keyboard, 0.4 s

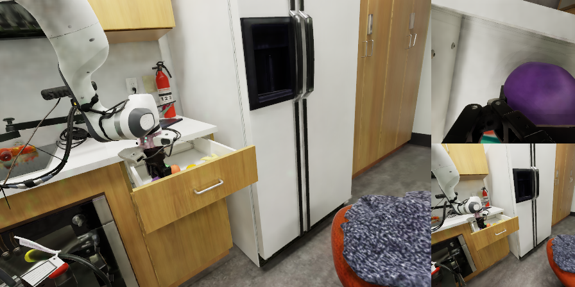R -261 374 695, -3 100 0, -72 -2 70, 68. Camera 389, -5 32 95, 99 15 0

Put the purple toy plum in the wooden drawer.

> f11 x34
